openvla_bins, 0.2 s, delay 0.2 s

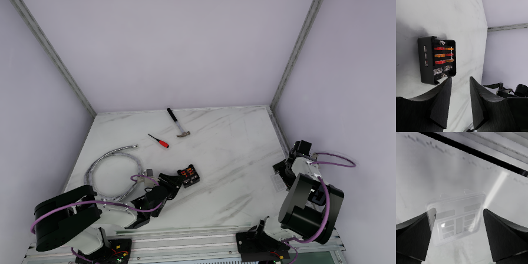R 394 223 832, 33 43 84, 36 77 -53, 80. L -75 208 803, 32 -51 80, 36 -71 -60, 31. Camera 842, -1 -62 -78

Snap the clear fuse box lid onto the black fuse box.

89 118 130 124 103 96 207 128 128 128 128 128 128 96
